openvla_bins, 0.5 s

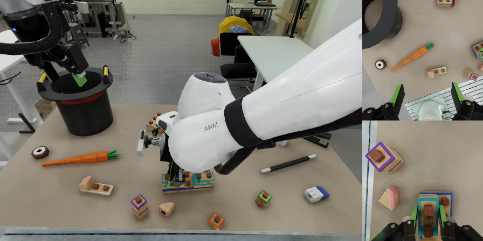R -31 175 601, -26 77 58, -10 -62 78, 32. L -271 -94 484, 7 65 76, 95 19 -25, 76. Camera 562, 1 -78 -62

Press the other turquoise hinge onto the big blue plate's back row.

130 134 130 128 130 126 0 128 128 128 128 128 128 234
